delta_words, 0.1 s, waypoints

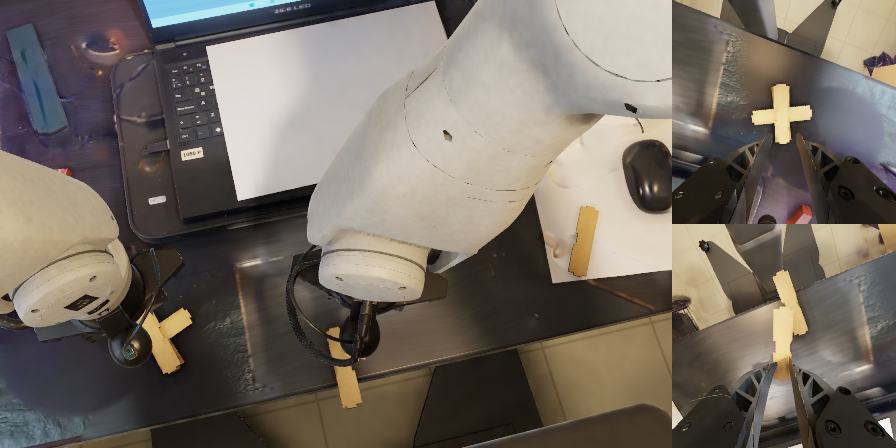R 32 763 168, 1 100 1, -99 0 17, 20. L -215 771 152, 0 100 0, -86 0 -52, 35. Camera 817, 0 95 32, 100 0 0

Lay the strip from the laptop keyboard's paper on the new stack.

R left 2 down 4 near 8 ccw 5 tipleft 1 close 7 L left 1 down 1 open 1
